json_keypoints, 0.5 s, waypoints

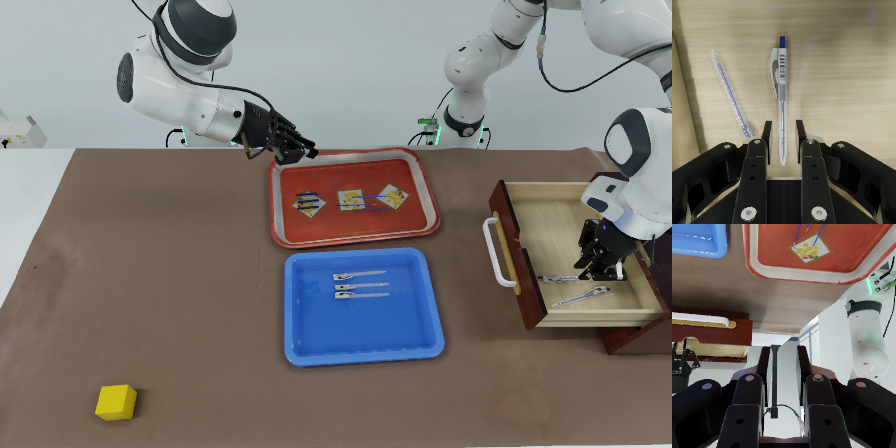R 443 -65 294, -20 76 -62, -97 -25 0, 20. L 643 483 152, 0 0 -100, -100 3 0, 24. Camera 1049 -38 875, -59 3 -81, 2 100 2
{"right": {"points": [467.1, -156.0, 367.5, 462.5, -59.4, 293.7, 423.4, -69.7, 293.8]}, "left": {"points": [642.4, 483.2, 272.0, 620.9, 483.6, 152.0, 664.5, 482.1, 152.1]}}

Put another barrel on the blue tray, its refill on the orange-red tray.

{"right": {"points": [467.1, -156.0, 367.5, 462.4, -59.4, 293.7, 423.5, -69.6, 293.8]}, "left": {"points": [645.1, 483.0, 247.0, 623.0, 483.4, 127.1, 667.0, 481.9, 127.0]}}
